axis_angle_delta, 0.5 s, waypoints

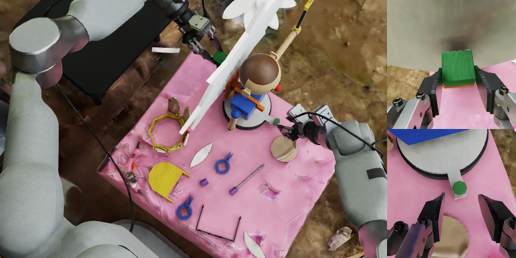R 595 2 80, 10 49 -87, 98 -19 0, 41. L 582 263 220, 6 -72 -69, -100 -6 -2, 34. Camera 158 -1 1275, 20 16 -97, 64 -77 0

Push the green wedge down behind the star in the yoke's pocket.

right position: 0.0 0.0 0.0; rotation: -0.23 -0.20 0.95 0.2; gripper: 4.0
left position: 0.1 -1.2 -0.1; rotation: 0.27 0.66 -0.70 0.6; gripper: 0.0
